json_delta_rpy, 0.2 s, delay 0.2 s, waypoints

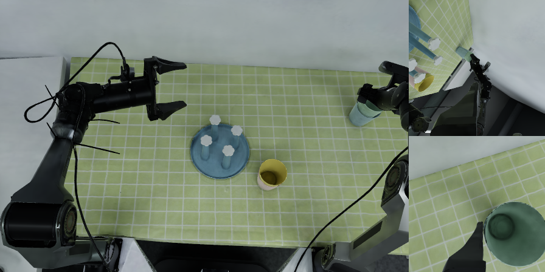R 450 -451 128, 45 -15 -88, -32 -95 -1, 75. L 364 105 306, 40 -87 -28, 56 0 83, 90. Camera -24 34 945, 38 1 -92, 4 -100 0

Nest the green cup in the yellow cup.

{"right": {"position": {"x": -31.5, "y": 35.7, "z": 90.8}, "rotation": {"roll": -0.1, "pitch": 0.1, "yaw": 5.3}, "grip": 0.62}, "left": {"position": {"x": -0.1, "y": -0.2, "z": 0.1}, "rotation": {"roll": 0.0, "pitch": 0.1, "yaw": -0.2}, "grip": 0.90}}
